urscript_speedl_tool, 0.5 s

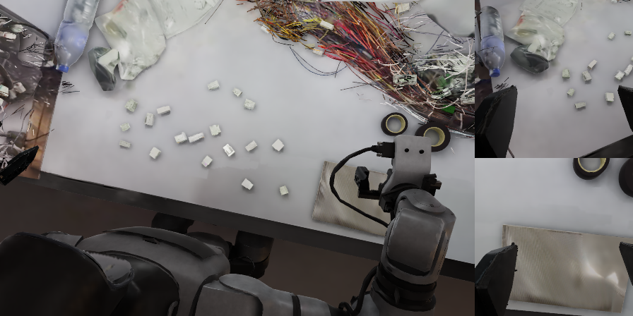R 170 595 0, 1 93 36, 99 2 -10, 80. L -458 466 59, 41 58 70, 86 0 -50, 80. Camera 713, -16 99 5, 99 16 0

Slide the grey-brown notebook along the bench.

speedl(in_tool([0.014, 0.040, 0.147, -0.10, -0.22, 0.13]), a=5) # right
rq_move(0) # right
speedl(in_tool([0.000, 0.000, 0.000, 0.00, 0.00, 0.00]), a=5) # left
rq_move(0) # left
